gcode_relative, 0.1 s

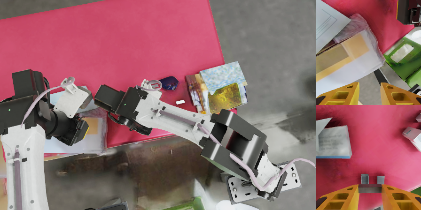R 255 59 27, 0 0 -100, -64 -77 0, 24. L 260 212 155, -1 -26 -97, -64 -74 20, 21. Camera 111 36 959, 19 -5 -98, -23 -97 0

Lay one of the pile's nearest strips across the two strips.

T1 G91 G1 X-0.8 Y0.7 Z0.4 A0.0 B0.0 C0.0 S17.8
T2 G91 G1 X0.0 Y0.0 Z0.0 A0.0 B0.0 C0.0 S22.1
